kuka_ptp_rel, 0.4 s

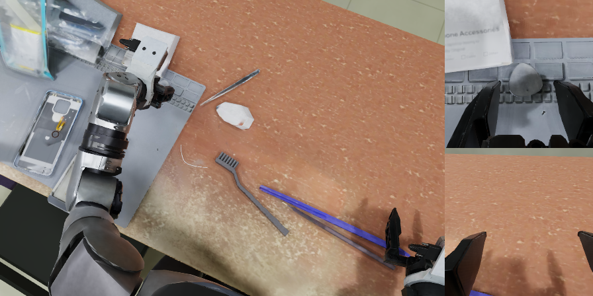R joints 1 -9 -23 -23 5 36 37, 297 -205 89, 90 27 -35, 27 -96 -4, 81. L joints -28 37 16 11 -3 70 -30, 317 309 23, 55 0 -84, 1 -100 1, 46. Camera 65 27 731, 27 15 -95, 49 -87 0

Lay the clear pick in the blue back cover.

L: PTP_REL {A1 0.34, A2 -1.17, A3 -0.06, A4 2.62, A5 0.32, A6 -3.34, A7 0.72}
L: GRIP(46.3)
